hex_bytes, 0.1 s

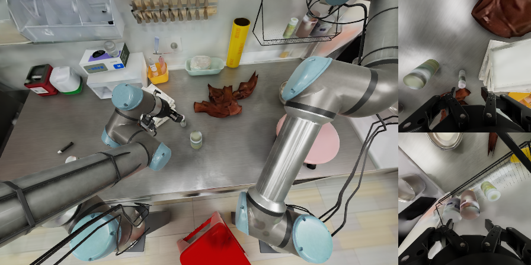R 555 414 840, 28 84 46, -87 2 49, 87. L -114 624 393, 30 88 38, -77 -1 64, 70. Camera 746, 0 90 43, 100 0 0

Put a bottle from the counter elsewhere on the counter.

8008008008008008000008FC94577F7D882D7D234C
